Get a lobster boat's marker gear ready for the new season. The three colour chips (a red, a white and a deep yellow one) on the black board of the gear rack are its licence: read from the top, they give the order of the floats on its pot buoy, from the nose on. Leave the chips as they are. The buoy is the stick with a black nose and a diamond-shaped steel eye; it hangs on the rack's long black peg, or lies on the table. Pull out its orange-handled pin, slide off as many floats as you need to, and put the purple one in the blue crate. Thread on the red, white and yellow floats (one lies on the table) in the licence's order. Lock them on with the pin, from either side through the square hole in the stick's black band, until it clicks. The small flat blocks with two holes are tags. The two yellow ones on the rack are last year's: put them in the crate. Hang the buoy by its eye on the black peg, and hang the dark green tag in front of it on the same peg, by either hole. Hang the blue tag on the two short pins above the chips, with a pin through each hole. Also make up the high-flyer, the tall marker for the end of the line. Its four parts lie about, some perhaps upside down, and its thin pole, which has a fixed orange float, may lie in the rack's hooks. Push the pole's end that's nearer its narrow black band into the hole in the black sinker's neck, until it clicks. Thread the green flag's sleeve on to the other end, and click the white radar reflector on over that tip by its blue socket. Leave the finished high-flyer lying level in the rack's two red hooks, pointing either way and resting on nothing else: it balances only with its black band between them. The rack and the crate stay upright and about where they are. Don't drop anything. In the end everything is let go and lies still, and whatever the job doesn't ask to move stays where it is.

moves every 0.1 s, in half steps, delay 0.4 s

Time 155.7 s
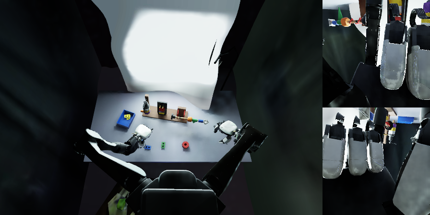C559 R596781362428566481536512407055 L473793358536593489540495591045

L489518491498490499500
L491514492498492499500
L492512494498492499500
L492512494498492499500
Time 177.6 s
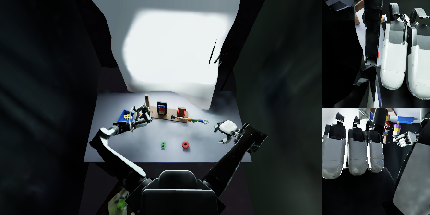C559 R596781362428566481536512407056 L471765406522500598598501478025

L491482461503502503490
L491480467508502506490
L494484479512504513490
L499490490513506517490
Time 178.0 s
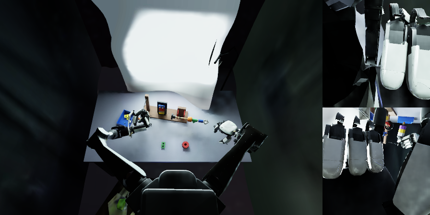C559 R596781362428566481536512407056 L471764397523501597597502477025

L502494493519508524490
L505492494525510528490
L504494493525510530490
L502494493525510530490
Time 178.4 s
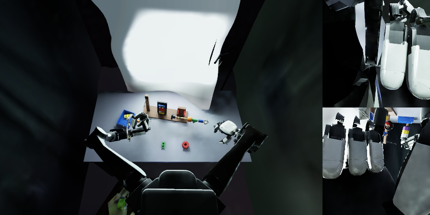C559 R596781362428566481536512407056 L470763391526498596596510474025

L502496491525512528490
L502498491527514528490
L499500490525514528490
L497502490525512528490
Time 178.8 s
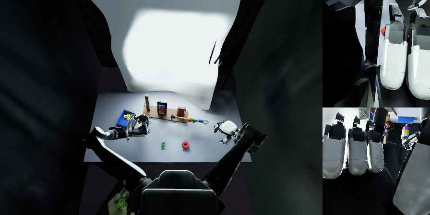C559 R596781362428566481536512407056 L472764389535490593590533470025

L497504490527512528490
L497504490527514528490
L497506488525514528490
L495506489525514528490
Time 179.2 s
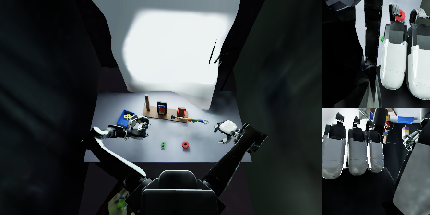C559 R596781362428566481536512407056 L473765385547483587577555468025

L494508487527516528490
L494508487526516526490
L494510487524516526490
L494510487526516526490
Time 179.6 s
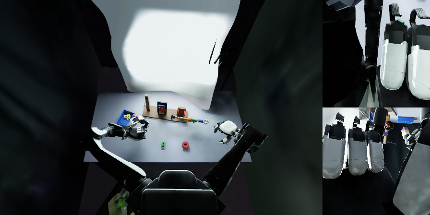C559 R596781362428566481536512407056 L473768382560480578561574472025

L492510488526516526490
L490512488526516526490
L492512488526518526490
L492512488526518524490
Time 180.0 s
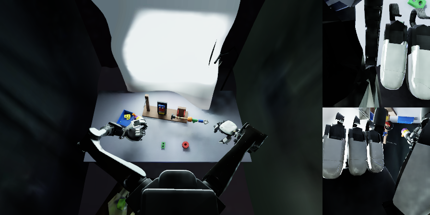C559 R596781362428566481536512407056 L473772378573480566542588480025

L492510488526518524490
L490512488526518524490
L491510490528520523490
L491510492525518522490
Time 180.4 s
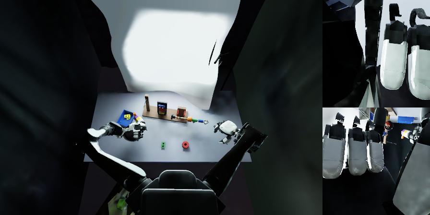C559 R596781362428566481536512407056 L471775375584484552523597492025

L495504497516510512490
L495502497515508510490
L494504495517510514490
L493504498517512514490
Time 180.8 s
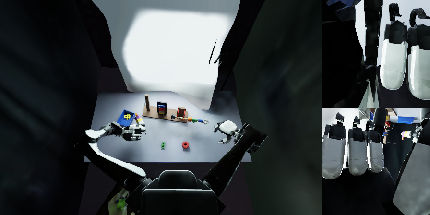C559 R596781362428566481536512407056 L470779371593492536506600507025

L493504498518514513490
L493506498521514515490
L493504498518512513490
L494498502510504505490
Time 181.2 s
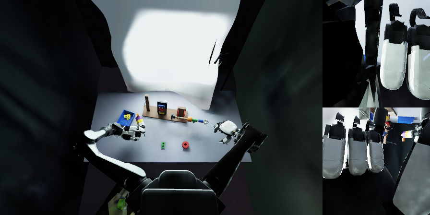C559 R596781362428566481536512407056 L470781369596497527498598517025

L497496505
L498496507
L497496505
L499496504
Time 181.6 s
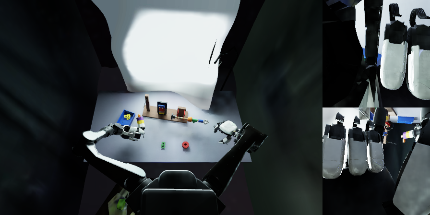C559 R596781362428566481536512407056 L469783368598504517492595529025

L499496502
L499498502
hold
hold
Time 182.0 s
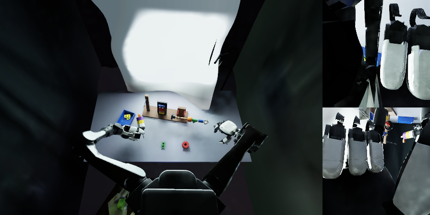C559 R596781362428566481536512407056 L468783368598504517491595530025

hold
L497506497509510510490
L494512493520518519490
L491512492527524521490
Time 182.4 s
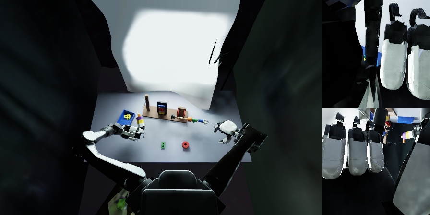C559 R596781362428566481536512407056 L468782369598503518491595530025

L492510494527524521490
L491508498526522519490
L493508498527524521490
L492506502526520519490
L492506500529526521490
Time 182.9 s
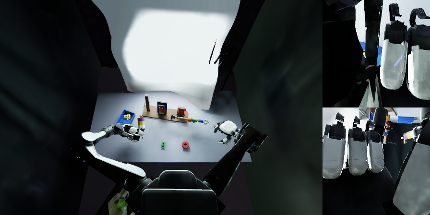C559 R596781362428566481536512407056 L467785367599513506485589544025

L492506502526524519490
L493506504526524519490
L493506504526524519490
L493504506526524519490
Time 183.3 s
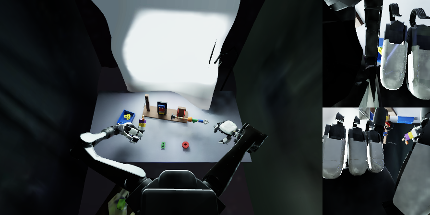C559 R596781362428566481536512407056 L465787366596528493482577561025

L492502509526522519490
L495502510526522517490
L495500512526522517490
L495502510526524519490
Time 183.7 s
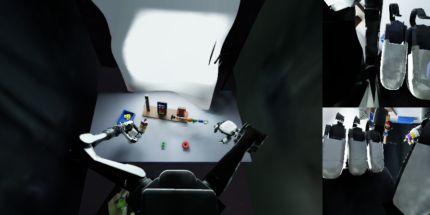C559 R596781362428566481536512407056 L463789366589543482486562577025

L495502512526524517490
L495502512524524518490
L493504510524526518490
L496502509523526516490
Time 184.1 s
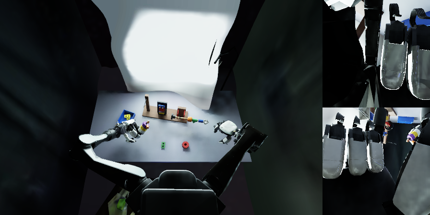C559 R596781362428566481536512407056 L461790368578559476493546589025

L495504512525528520490
L499506511524528518490
L501506510523526516490
L500508508524528518490
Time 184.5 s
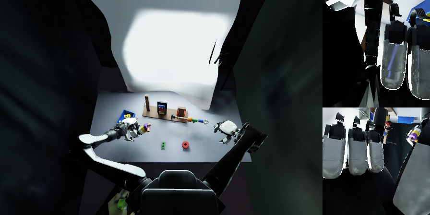C559 R596781362428566481536512407056 L459790370565572475504530595025

L502508508522528519490
L502508508522528519490
L502510508520528519490
L502512506520530519490
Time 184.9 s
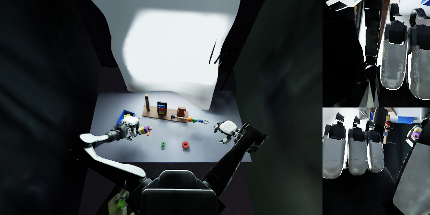C559 R596781362428566481536512407056 L457791372549584477519516597025

L503514503520530517490
L504514505520530517490
L503516503518530520490
L505518503518530520490
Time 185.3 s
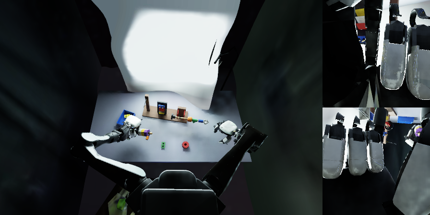C559 R596781362428566481536512407056 L456793374531593482536506593025

L508520498518530518490
L507522496515532516490
L507528494510524512490
L505528496507516508490
